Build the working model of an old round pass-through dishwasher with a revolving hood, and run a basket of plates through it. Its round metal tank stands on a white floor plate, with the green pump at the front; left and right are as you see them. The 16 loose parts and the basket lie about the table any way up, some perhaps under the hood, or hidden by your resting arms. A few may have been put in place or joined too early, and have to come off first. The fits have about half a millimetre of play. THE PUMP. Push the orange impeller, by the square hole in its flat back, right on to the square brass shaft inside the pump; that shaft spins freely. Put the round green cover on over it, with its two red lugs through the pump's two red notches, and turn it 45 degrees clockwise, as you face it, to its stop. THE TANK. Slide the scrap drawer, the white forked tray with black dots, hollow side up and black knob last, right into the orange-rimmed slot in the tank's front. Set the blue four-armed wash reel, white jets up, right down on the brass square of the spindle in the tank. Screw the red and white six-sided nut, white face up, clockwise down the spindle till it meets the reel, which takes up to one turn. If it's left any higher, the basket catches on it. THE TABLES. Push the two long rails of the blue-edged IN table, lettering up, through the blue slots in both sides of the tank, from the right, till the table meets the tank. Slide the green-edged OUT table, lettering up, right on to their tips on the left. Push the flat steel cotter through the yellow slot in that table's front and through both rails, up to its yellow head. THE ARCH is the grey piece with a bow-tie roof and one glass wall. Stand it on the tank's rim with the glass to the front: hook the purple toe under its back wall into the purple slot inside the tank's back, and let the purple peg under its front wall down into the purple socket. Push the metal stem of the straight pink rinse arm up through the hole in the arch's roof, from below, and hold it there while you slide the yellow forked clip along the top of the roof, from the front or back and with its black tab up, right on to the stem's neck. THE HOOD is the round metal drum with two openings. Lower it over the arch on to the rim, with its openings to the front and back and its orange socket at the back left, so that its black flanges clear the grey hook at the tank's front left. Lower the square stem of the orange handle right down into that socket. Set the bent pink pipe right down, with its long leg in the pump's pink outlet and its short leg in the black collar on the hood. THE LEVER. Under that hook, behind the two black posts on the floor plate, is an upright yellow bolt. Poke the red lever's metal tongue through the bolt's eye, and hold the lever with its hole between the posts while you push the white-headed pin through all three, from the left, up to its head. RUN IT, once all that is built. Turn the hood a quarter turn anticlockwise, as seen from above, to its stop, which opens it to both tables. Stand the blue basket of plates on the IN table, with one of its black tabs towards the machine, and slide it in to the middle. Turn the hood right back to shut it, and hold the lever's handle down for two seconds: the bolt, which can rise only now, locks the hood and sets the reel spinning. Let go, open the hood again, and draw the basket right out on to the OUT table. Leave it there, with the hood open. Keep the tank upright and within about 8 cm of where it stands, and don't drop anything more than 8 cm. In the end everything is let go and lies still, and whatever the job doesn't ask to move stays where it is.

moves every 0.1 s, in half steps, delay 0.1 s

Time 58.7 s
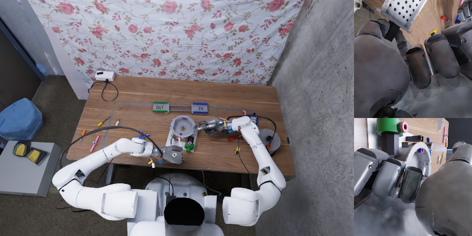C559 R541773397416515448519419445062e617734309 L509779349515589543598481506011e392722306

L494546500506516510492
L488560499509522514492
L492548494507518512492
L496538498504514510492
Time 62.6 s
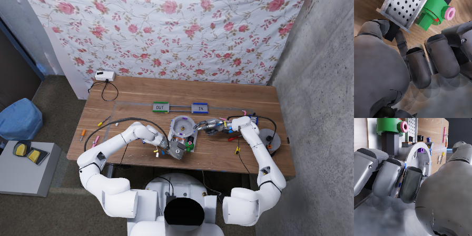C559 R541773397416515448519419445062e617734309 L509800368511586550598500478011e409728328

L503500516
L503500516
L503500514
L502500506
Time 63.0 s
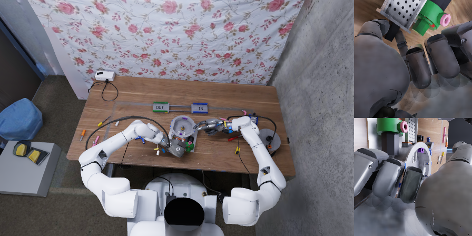C559 R541773397416515448519419445062e617734309 L510800371511586550598500478011e410727330

Le500490506
Le498490506
hold
hold
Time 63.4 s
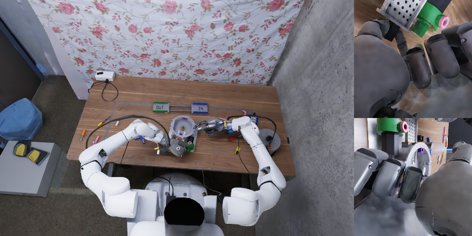C559 R541773397416515448519419445062e617734309 L510800372511586550598500478011e410726331

hold
hold
L500498504498502500492
L502498510
L503500514
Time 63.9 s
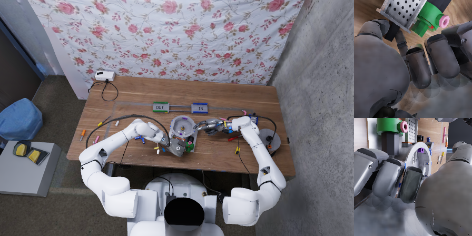C559 R541773397416515448519419445062e617734309 L510799372511586549597500478011e411726331

L502500510
L502500508
L502500510
L502500506e503490512
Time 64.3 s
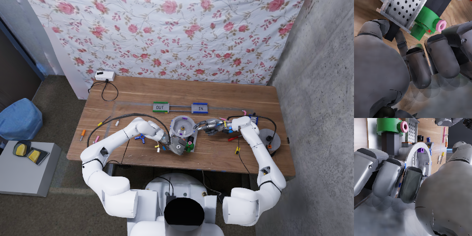C559 R541773397416515448519419445062e617734309 L510799374511586549597500478011e412726333

Le500490508
hold
hold
hold
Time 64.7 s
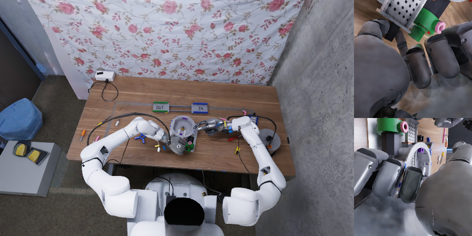C559 R541773397416515448519419445062e617734309 L510799374511586549597500477011e412725334

L505500514
L507500528
L510500536
L510500542
L508498546
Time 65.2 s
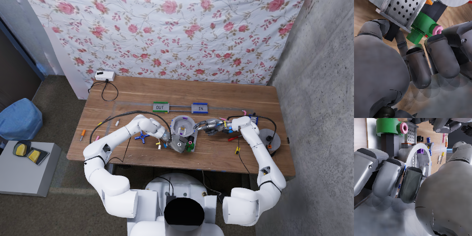C559 R541773397416515448519419445062e617734309 L512800378512587548597499477011e415724336

L506498542502500502492
L504498536e515482521
L501498522
L499498516
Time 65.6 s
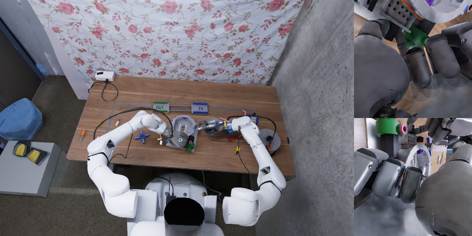C559 R541773397416515448519419445062e617734309 L513800384512587548597500476011e419722340

L501498518
L501498522
L501498520
L501500518
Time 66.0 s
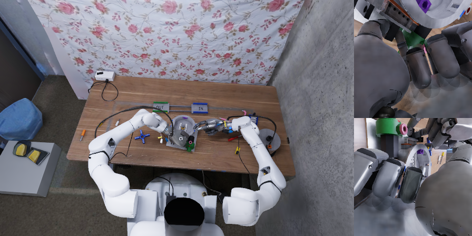C559 R541773397416515448519419445062e617734309 L514799387512587548597500476011e420721342

L501500516
L499500512
L498500506
L498500506
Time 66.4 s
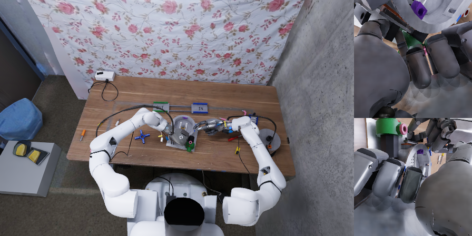C559 R541773397416515448519419445062e617734309 L514799388512587548597500476011e422721343

L498500506
L498500504
L498500504
L498500504
L498500504
L498500504
L498500504
L498500504
L498500504
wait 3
L498500496498502500492
L500500490496504500492
L500500490
L500500490
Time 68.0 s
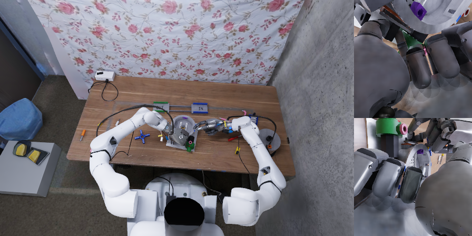C559 R541773397416515448519419445062e617734309 L514799389512587548597500476011e422721343

L500500490
L500500490
L502500492
L502500492
L502500494
L502500494
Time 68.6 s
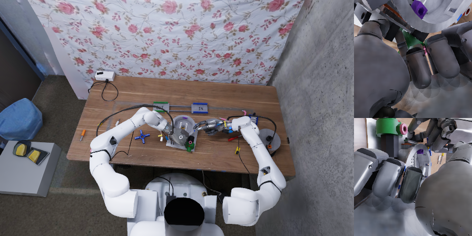C559 R541773397416515448519419445062e617734309 L514799388512587547597500475011e422720343

L502500494
L502500494
L502500494
L502500496
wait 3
L502500502
L502500506
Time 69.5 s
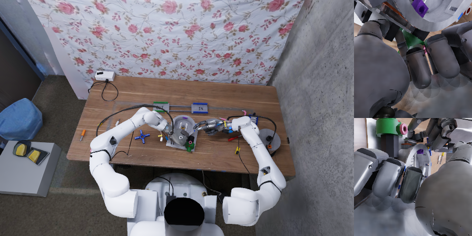C559 R541773397416515448519419445062e617734309 L514799388512588547597500475011e422720343

L504500508
L504500508
L504500508
L504500510
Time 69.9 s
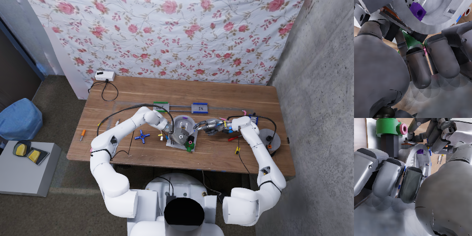C559 R541773397416515448519419445062e617734309 L514799389512588547597500475011e423720344

L502500506
Le500490506
Le500490504
hold
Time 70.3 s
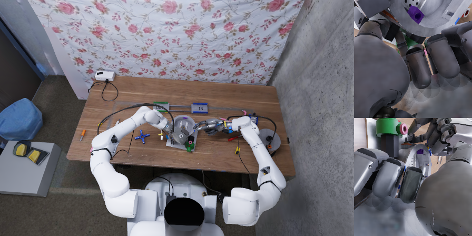C559 R541773397416515448519419445063e617734309 L514799390512588546597500475011e424719345

hold
hold
L502500502500500500518
L502500502500500500518
L502500500500500500511
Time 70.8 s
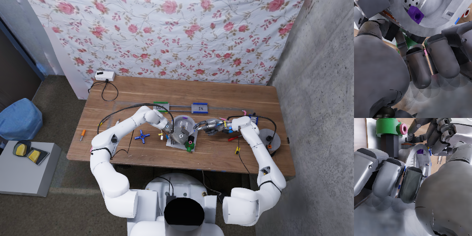C559 R541773397416515448519419445063e617734309 L515799390512588546597500475017e424718345

L496504500
L494504500
L494504500
L494504500
L491484488
L489462479
